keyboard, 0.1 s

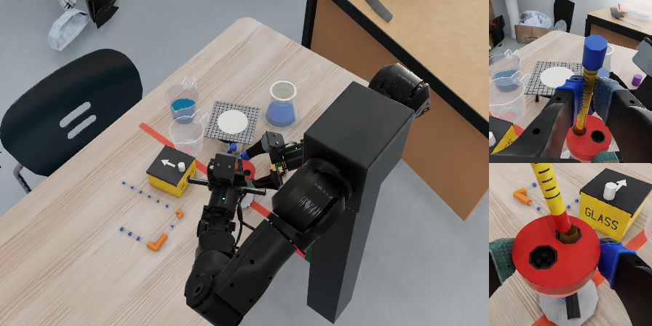R 4 1078 704, -93 34 -15, -16 -1 99, 62. L -18 958 668, 19 11 98, 98 0 -19, 9. Camera 1206, 1 83 56, 100 -1 0

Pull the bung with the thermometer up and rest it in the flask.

R> x40 L> r1 w3 k1 x9
